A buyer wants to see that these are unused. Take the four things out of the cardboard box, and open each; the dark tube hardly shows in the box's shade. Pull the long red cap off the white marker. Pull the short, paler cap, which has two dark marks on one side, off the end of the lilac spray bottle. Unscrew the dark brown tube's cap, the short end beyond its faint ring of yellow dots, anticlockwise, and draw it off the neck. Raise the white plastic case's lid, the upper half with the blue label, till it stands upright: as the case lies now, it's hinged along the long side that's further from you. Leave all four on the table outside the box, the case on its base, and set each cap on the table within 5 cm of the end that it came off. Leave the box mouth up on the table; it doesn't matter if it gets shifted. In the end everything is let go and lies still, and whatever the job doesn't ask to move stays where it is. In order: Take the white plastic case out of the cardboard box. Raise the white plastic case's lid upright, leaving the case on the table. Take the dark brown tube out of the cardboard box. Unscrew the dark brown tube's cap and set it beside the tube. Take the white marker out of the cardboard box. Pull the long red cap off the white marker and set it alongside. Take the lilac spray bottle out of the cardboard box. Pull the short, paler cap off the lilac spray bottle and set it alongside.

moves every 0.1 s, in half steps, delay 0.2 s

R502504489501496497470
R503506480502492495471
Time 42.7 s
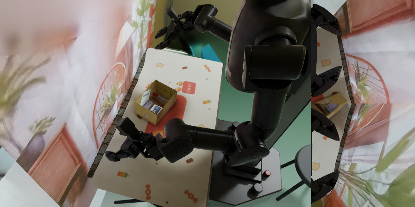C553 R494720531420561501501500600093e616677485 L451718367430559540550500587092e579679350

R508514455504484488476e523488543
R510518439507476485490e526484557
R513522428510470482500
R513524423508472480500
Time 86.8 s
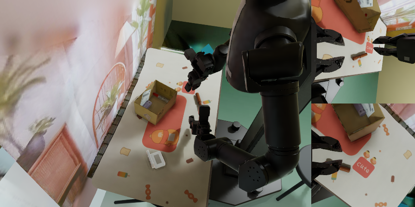C553 R545749466488598519588501547024e618670506 L551757424508556583600499491034e581663316

R446462498501476502500e464498513 L453490432499512503500
R462472501501484502500e477500506 L467494454499508503500
R451480498504486499500 L468492456501508502500
R439486494507480495500 L469486447502512499500
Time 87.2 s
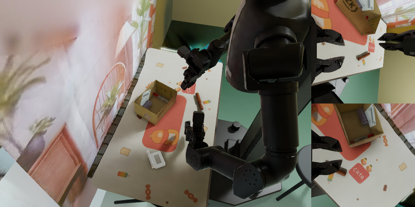C553 R538744465487598516581501559024e606667512 L546755413514555582599500483034e576660312

R421484504514476497500 L456492435498512501500
R420490502515476495500e359452515 L465494453499508503500
R419496499514478493500 L477496470499506503500
R414496496514478493500 L483496476
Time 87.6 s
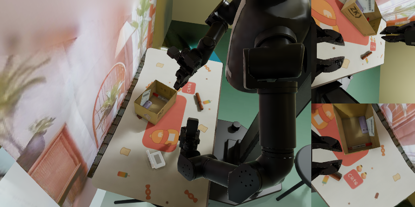C553 R527743463490597520572494569024e587662516 L540753404520555581597500477034e572658310

R444496498509486497500 L487496486e501502502
R447506500511488494500 L492498494e503504503
R444524496516482486500
R446514498512488492500e429474459
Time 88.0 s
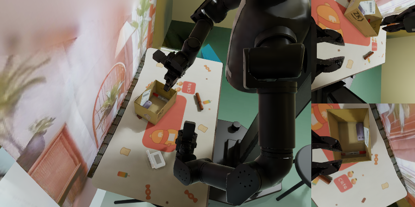C553 R514745462493596528561482577024e568657510 L539753401521556580597500475034e571657309

R473532507514494491500e446480462
R491556516519496487500
R498550505513496489500
R500540506510500492500
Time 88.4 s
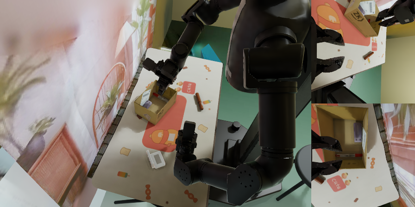C553 R509752463499593537555470578024e559655501 L539753401521556580597500475034e571657309

R503538509510500492500
R508538504507500491500e479496463
R508532504506500494500e480492467
R497520510508498497500
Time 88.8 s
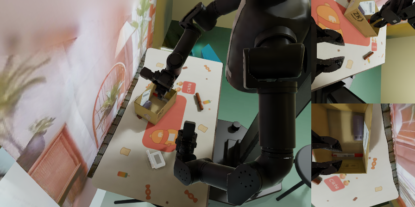C553 R511760463505591542553462576024e556656493 L539753401521556580597500475034e571657309

R498514507506500498500
R499512503503500497500
R503514501503500497500
R504516501
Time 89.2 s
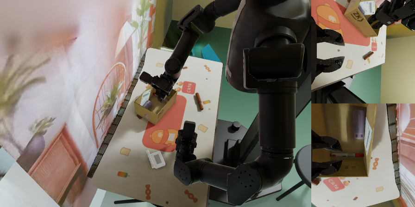C553 R510763464506589545553459574024e554656489 L539753401521556580597500475034e571657309

R504516501503500497500
R503512501e489494481
R500506500e490492489
R496500506
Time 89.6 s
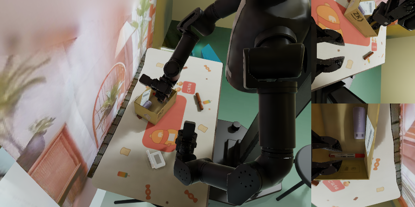C553 R512766464509588546552457574024e553657486 L539753401521556580597500475034e571657309

R497498503
hold
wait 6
R499506503502500499500
R500510506502502499500
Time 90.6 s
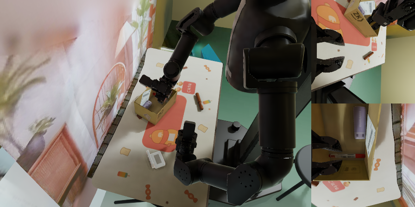C553 R511766465508588547552456574024e553656485 L539753401521556580597500475034e571657309

R503510503
R505512502
R505514502
R506514504
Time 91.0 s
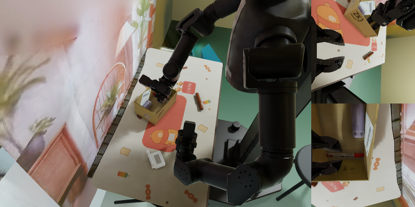C553 R511768466508588547553456573024e553656484 L539753401521556580597500475034e571657309

R505514502
R505514502
R504510499
R504510499e497500484
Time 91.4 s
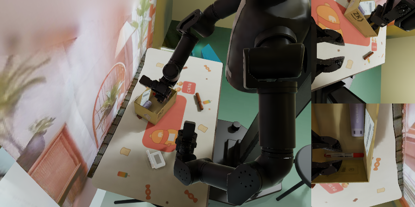C553 R511770468508588547553456572024e553657483 L539753401521556580597500475034e571657309

R502510495
R497508499
R500500500
hold
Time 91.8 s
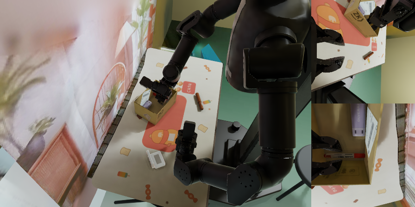C553 R512771467509587548552455572023e553657482 L539753401521556580597500475034e571657309

hold
hold
R497502497496500501500
R496502495493500505500
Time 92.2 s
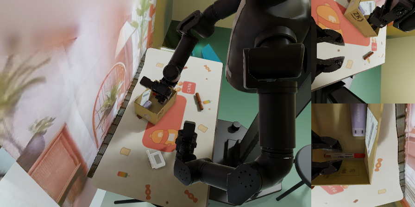C553 R512771467509588547552456573023e553657483 L539753401521556580597500475034e571657309

R492502490483500512500
R488504485476500517500
R488504483474500517500
R486502479473500520500
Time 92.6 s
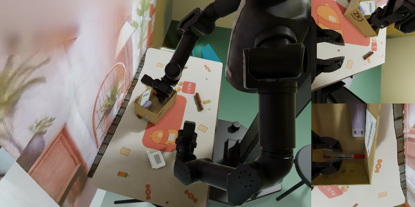C553 R511772467503592539555466576023e555657490 L539753401521556580597500475034e571657309

R494502483479500514500
R501502491487500507500
R499500492493500505482
R501500497498500501482
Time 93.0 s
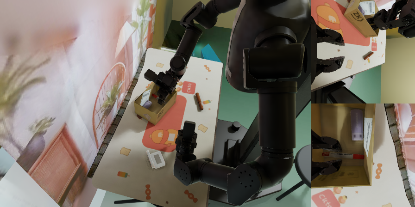C553 R508772464493596525558483580021e558656499 L539753401521556580597500475034e571657309

R501502497500500500488
R501502497500500500492
R501502497500500500492
R501500497500500500492
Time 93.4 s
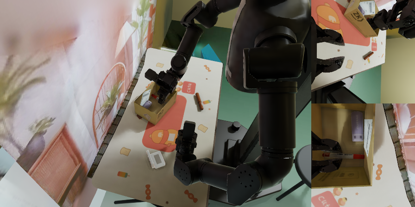C553 R509772464492596525558484580015e559656500 L539753401521556580597500475034e571657309

hold
R501486497
R501472496497496499490
R495448498497488499490
R490430501498482501490
R489442500499486503490
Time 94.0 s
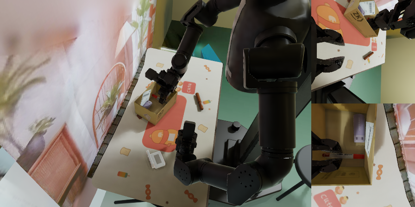C553 R510767463492597524554484582015e558654503 L539753401521556580597500475034e571657309

R491442499498480501490
R494432494497472499490
R489438500498478501490
R493440498498474501490
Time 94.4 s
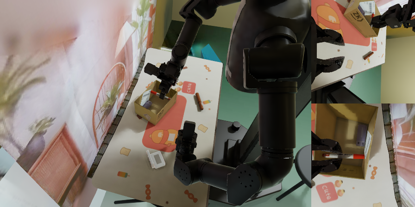C553 R508755462489597521541485590015e557647510 L539753401521556580597500475034e571657309

R500432494497468499490
R495448498498478501490
R504466494499476503490
R521474486498468501490
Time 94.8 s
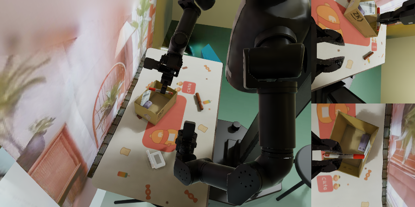C553 R508743460486598517524487596015e555640516 L539753401521556580597500475034e571657309

R533482480497462499490
R537492479497462499490
R543498478497462499490
R543500477497462499490
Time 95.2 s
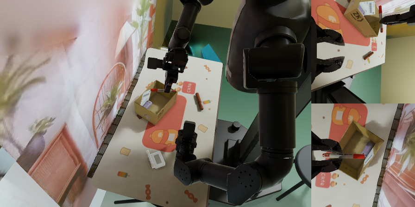C553 R514740456483598510499489599015e555637518 L539753401521556580597500475034e571657309

R543500478497462499490e506500506 L501502502
R541498477497462499490e506502506 L501504504
R544498474496462499490 L501506508
R541498473496462499490 L502508512
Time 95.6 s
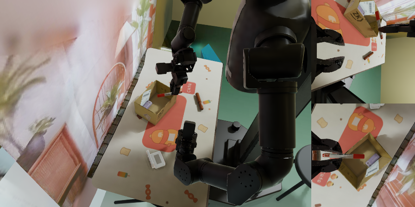C553 R523741451482598504472491596015e555635519 L539753402521556581597500475034e571658310

R545500478497462499490 L505510515
R541500477497462499490 L506514517
R542504475497462499490 L505516521
R539508478497462499490 L504518524
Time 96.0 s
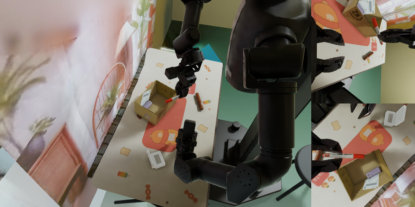C553 R532741445483598495444495583015e554635519 L540755405521556580597500475034e572660312

R538524480497460499490 L505520528
R530538483497460499490 L508520529
R529550486497462499490e497522480 L508518529
R526558489497464499490e499526479 L507518525
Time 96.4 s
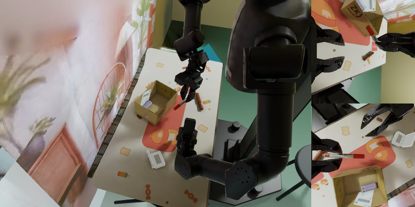C553 R539746440486598487423497564015e552636516 L541759410521556580597500475034e572663316

R530558489499466498490 L505516521
R525550491499468498490 L503512516
R520538495499476498490 L501508510
R513532500500482500490 L501506508
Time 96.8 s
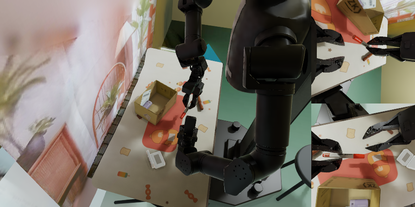C553 R543756437490598482411499545015e551639512 L542761414521556580597500475034e572666319

R512528498500484500490 L500506506
R512524498499486498490 L502506506
R509518497499488498490 L501504504
R506516500500490500490 L501502504
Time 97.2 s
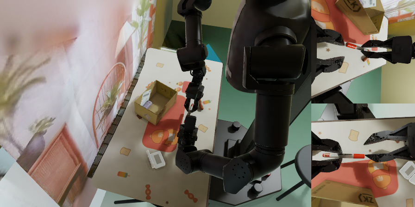C553 R545761436492598481406500535015e550640509 L542762415521556580597500475034e572666320

R504512501500494500490e506510498
R506512500500494500490e508512499 L499502503
R506512498500492500490 L501504504
R504512499500492500490 L501504504
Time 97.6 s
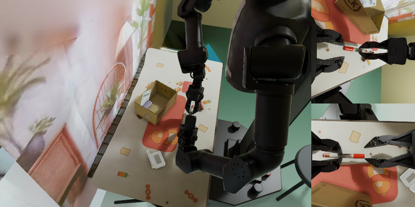C553 R547764436494598480404500529015e550641507 L542762415521556580597500475034e572667320

R504508501
R503504501
hold
hold
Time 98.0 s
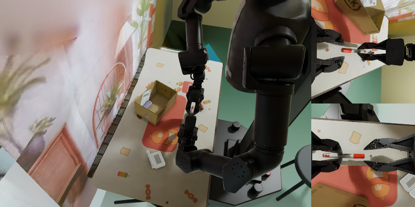C553 R547766435494598480403500526015e550642507 L543763416521556580597500475034e572667321

hold
L500502506500502500500
L502506512500504500500
L505508520
L505510520502504499500
L503508516
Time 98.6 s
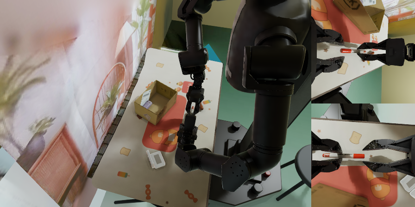C553 R547766435494598480403500526015e550642507 L543764418522556580596500473034e571668323

L500508513
L504506511
L504506511500502500500
L502508512
